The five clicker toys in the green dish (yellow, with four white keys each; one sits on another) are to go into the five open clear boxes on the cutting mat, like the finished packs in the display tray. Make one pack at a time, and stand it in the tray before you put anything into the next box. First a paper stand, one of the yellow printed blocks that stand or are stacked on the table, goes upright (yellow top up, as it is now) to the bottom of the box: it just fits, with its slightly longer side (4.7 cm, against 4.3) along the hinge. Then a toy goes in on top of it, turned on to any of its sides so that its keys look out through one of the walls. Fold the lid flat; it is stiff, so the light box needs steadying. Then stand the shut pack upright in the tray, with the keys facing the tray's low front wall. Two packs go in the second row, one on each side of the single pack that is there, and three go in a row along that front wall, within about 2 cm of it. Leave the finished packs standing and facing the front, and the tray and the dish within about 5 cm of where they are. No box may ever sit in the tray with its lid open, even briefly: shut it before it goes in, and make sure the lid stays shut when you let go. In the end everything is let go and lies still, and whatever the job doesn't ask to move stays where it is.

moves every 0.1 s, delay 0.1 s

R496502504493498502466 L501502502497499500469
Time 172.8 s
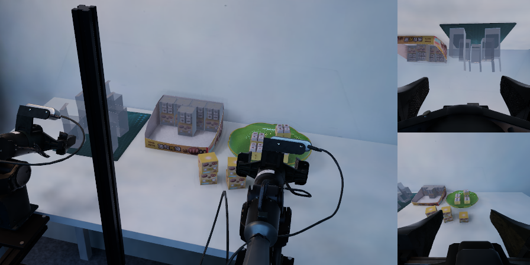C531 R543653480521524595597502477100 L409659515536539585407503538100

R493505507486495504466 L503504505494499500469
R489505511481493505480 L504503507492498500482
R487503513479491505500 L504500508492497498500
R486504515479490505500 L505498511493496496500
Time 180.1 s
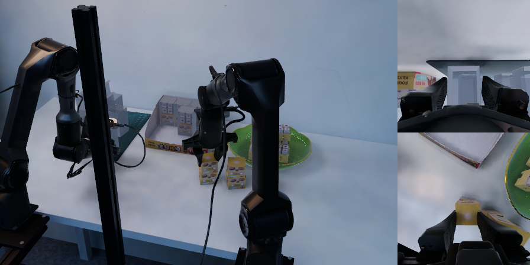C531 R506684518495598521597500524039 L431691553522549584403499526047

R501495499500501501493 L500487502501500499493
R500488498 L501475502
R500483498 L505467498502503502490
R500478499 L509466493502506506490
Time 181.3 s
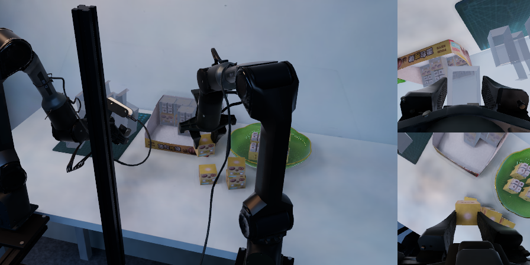C531 R503666515490595531596501529039 L447670544540545580421474555047

R478465482514493509490 L530478481509517510490
R478465483515492509490 L530477481510517510490
R477464483515492510490 L531476481510517509490
R478465484514493510490 L530477481510517509490
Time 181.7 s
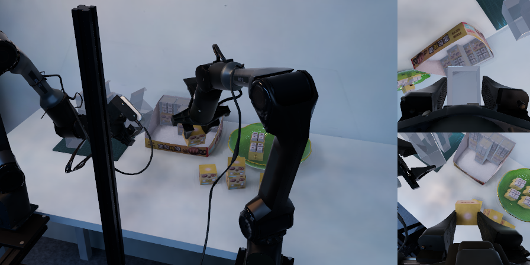C531 R496654509480588544593503538039 L456664537551542575437459566047

R485476489510495508490 L521484487506512506490
R486479491508496508490 L519485488506510505490
R486480492508496507490 L518486488505509504490
R486480492508496507490 L518485488506509504490
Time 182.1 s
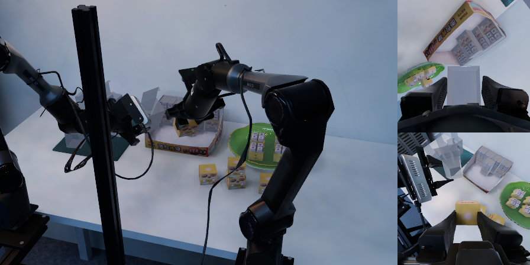C531 R491646506471580552590504544039 L463659533558541571451448570047

R488484493506497506490 L514488491504507503490
R490490500504498505490 L512489492504506502490
R491494505503499504490 L511490493503505501490
R491494507502499503490 L510490493503505501490
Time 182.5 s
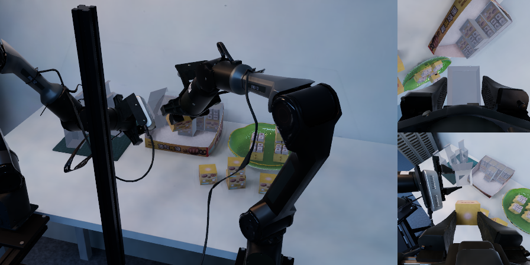C531 R488641504466576555588505548039 L467656530562540568459442571047

R491495509502499503490 L509490494502504501490
R490494509502499503490 L508491494502504501490
R491495509502499503490 L508491494502504500490
R491494509503499503490 L508492494502504500490
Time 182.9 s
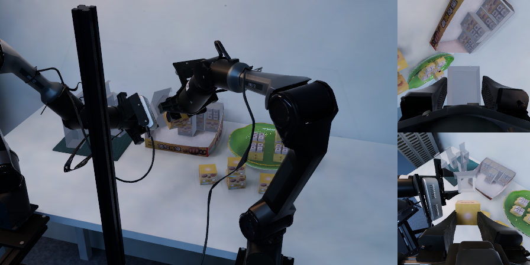C531 R486641506464576555587506548039 L470655529564540566464439571047

R493495507503499502490 L507492495502503500490
R494495505502499502490 L506493496
R496496503 L504494498
R496496502 L503495498
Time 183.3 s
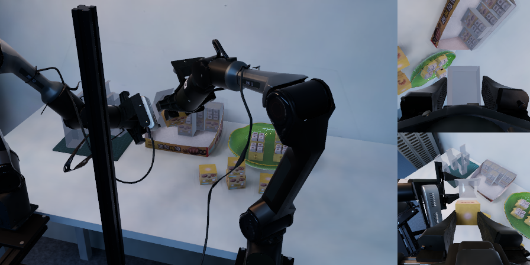C531 R485640508464575555587506549039 L471654528565539565467437570047

R497497502 L502496498
R497497502 L502496498
R497497502 L502496498
R497497502 L502496498
R496497502 L502495498
R496497502 L502496499
R497496502 L502497500
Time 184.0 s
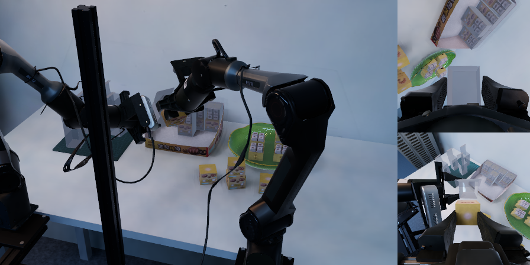C531 R485640508464575555587506549039 L471653528565539565467437570047

R497496502 L501498500
R497497502
R497497501
R497497501
R497497502
R497497502
R497497502
R497497501
R497497501
R497497502
R497497502
R497497501
R497497501
R497497502
R497497502
R496496504
R494494506
R494494506
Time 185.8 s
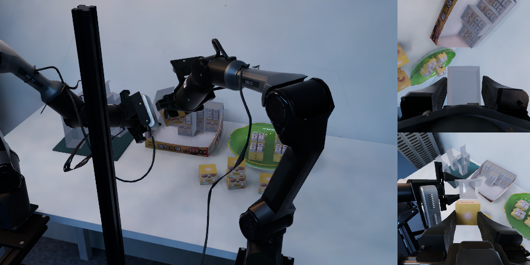C531 R484640509464575556587506549039 L472653528566538565467438571047

R494494506501500501490
R494495506
R495496505
R495496506501500500490
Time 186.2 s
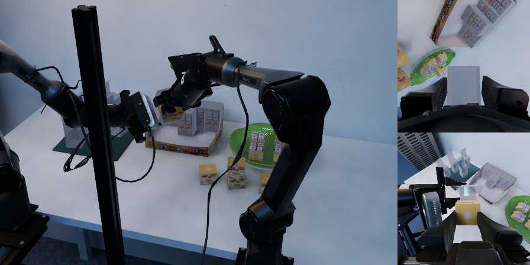C531 R483638511463574556587506549039 L472653528566538565466438571047

R495496506
R496496506
R496496506
R495496506
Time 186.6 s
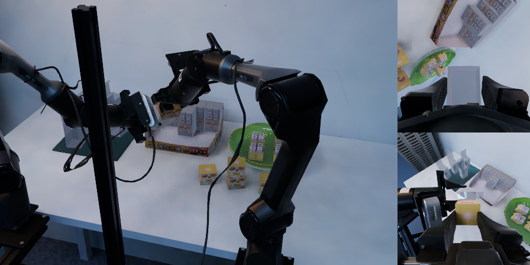C531 R482638512463574556587506549039 L472653528566538565466438571047

R496496506
R496497506501500500490
R496499507
R497499507
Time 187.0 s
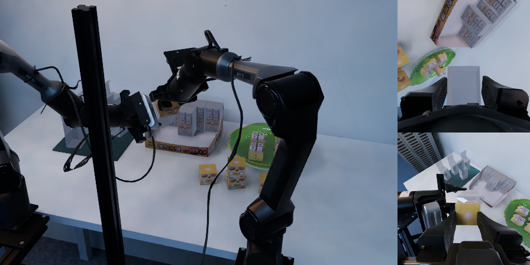C531 R481637514464574556587505549039 L472653528566538565466438571047

R498500507
R498499508
R498499507
R499498509
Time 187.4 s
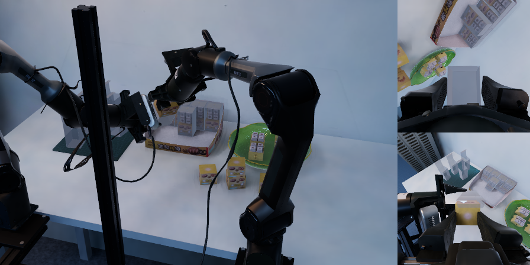C531 R480638516464575556587505549039 L472653528566538565466438571047

R500497510
R501497509
R501498509
R501498510
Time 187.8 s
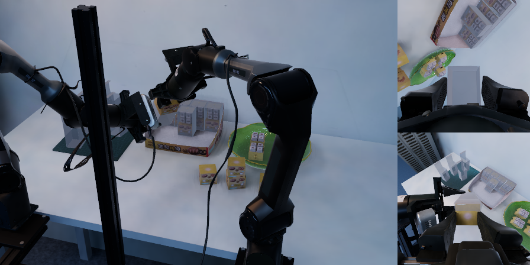C531 R480637518464575556587505549039 L472653528565539565466438571047

R501497509
R500499508
R499501508
R497503507
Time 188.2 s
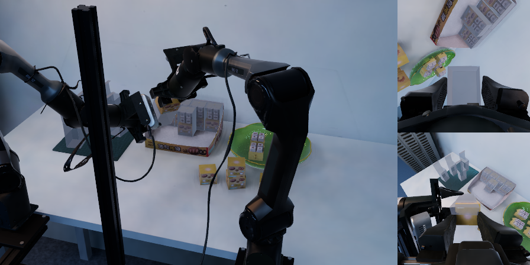C531 R480638520464575556587505549039 L472653528565538565466438571047

R496503507
R496502506
R496503506
R496504507
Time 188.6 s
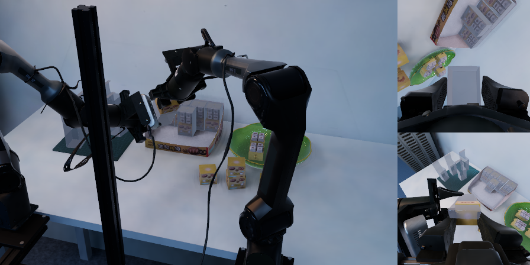C531 R480640521464575555587505550039 L472653528565538565466438571047

R497503506
R497504507
R496506508
R496506507 L501500498
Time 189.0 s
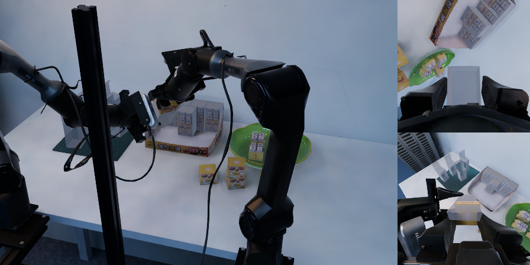C531 R479640522464575556587505550039 L471653528565539565465438571047

R500500500500500500490 L502500497
R500500500 L503499497
L503499497
L503499497
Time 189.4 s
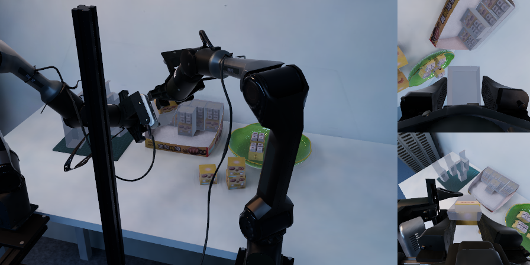C531 R479641522464575556587505550039 L471653528565539566465439571047

L503499497
R500501501500500500514 L503499497
R500501501500500500512 L503499497
R500501501500500500507 L503499497
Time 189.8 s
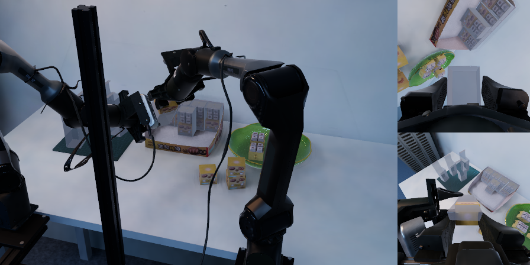C531 R479641522464575556587505550046 L471653528565539565465439571047

hold
hold
hold
R506500490
